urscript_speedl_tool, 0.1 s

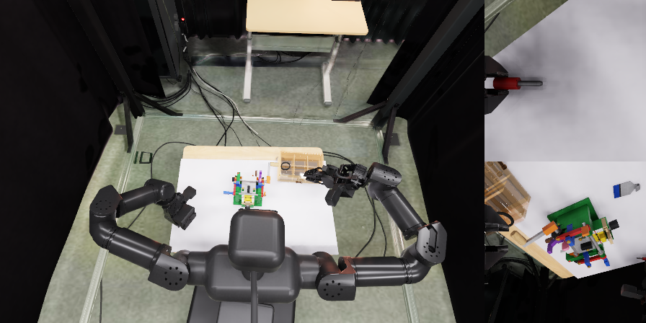R 294 1060 481, -70 64 33, -53 -77 35, 13. L -300 1314 339, -8 99 -12, 84 0 -54, 12. Camera 1337, 1 89 46, 100 -1 0

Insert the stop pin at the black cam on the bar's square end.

speedl(in_tool([0.000, 0.000, 0.000, 0.00, 0.00, 0.00]), a=5) # right
rq_move(224) # right
speedl(in_tool([0.002, 0.003, -0.066, 0.00, 0.00, 0.00]), a=5) # left
rq_move(255) # left
